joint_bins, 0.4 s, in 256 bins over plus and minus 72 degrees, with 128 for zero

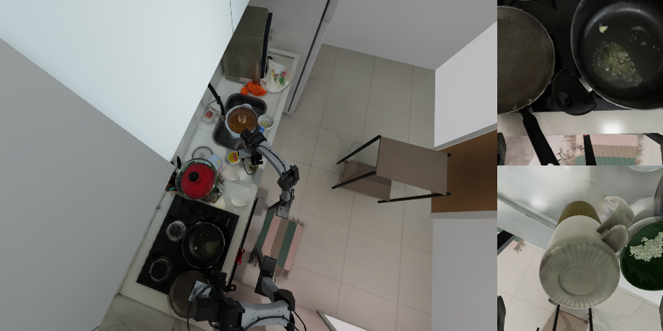R joints -32 105 105 -90 0 -63, 283 -410 198, 0 0 -100, 51 -86 0, 97. L joints 12 78 99 -83 6 11, 282 270 315, 47 -1 -88, -2 -100 1, 98. Camera 203 -42 1222, 9 -28 -95, -95 -31 0

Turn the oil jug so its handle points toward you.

128 126 118 138 128 136 255 128 128 128 128 128 128 255
